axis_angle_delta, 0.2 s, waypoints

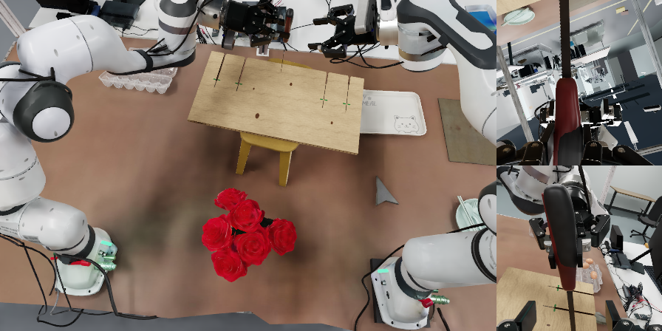R 545 -141 524, 23 89 -40, 95 -11 28, 71. L 543 -63 533, -9 -99 -13, 94 -13 32, 30. Camera -206 -18 1196, 44 3 -90, 9 -100 2

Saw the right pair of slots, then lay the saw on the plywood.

right position: -2.7 -0.4 5.7; rotation: 0.73 -0.64 0.24 8.1; gripper: 7.0
left position: 0.9 -0.3 -0.2; rotation: -0.52 -0.85 0.10 1.0; gripper: 0.0
